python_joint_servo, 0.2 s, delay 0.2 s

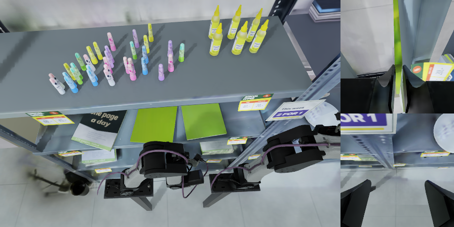R joints -92 93 88 -87 -56 -95, 109 -512 223, 83 -1 -56, 1 -100 3, 87. L joints -87 117 25 24 -83 24, 180 47 25, 99 1 -11, -11 2 -99, 11. Camera -171 49 931, 50 -1 -87, -5 -100 -1
right.servo_j([-1.610, 1.623, 1.528, -1.520, -0.972, -1.658])
right.gripper.move(0.087)
left.servo_j([-1.516, 2.037, 0.439, 0.415, -1.450, 0.414])
left.gripper.move(0.011)

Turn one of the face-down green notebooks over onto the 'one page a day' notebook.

left.servo_j([-1.581, 2.086, 0.675, -0.531, -1.418, -0.326])
left.gripper.move(0.000)
